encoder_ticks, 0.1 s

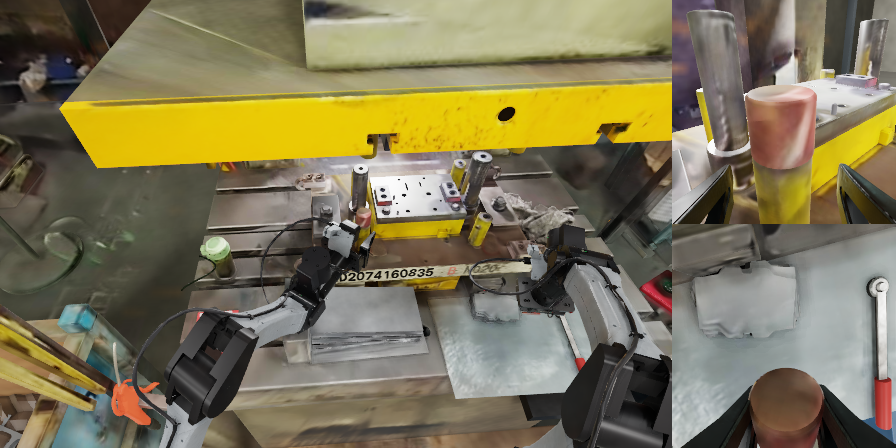R joints -22 96 79 -58 3 -9, 332 -453 137, 22 -14 -97, -24 -97 8, 37. L joints -37 130 86 47 0 1, 518 -81 214, 79 -60 6, -60 -80 -2, 64. Camera -47 9 870, 67 -4 -74, -7 -100 -1
1799,3139,2948,1383,2077,1948,37,1627,3523,3023,2588,2050,2059,64

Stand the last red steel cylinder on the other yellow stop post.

1860,2998,2846,1651,2072,1997,0,1625,3415,2925,2599,2049,2058,64
